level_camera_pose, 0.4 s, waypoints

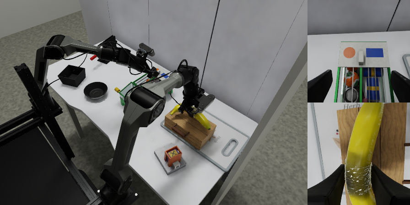R 182 704 613, 28 96 -3, -71 19 -67, 36. L -16 652 844, 53 70 48, 67 0 -74, 90. Camera 836, 0 73 69, 100 0 0
R545676403528596497429519433036 L496663461553570548567500426090

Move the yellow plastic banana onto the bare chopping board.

R554670398523597509470516406031 L496663461553569548567500426090
